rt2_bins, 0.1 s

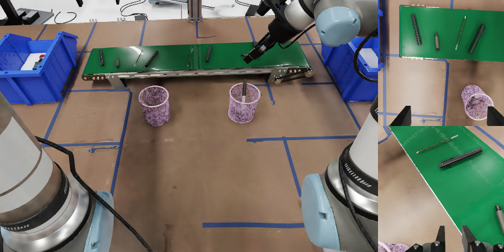R 547 -165 122, 20 53 -83, 84 -52 -14, 23. L 520 250 316, 0 0 -100, 6 -100 0, 89. Camera -123 23 614, 63 1 -78, -1 -100 -3

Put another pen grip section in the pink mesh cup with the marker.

0 134 122 126 132 120 130 191 128 128 128 128 128 128 0
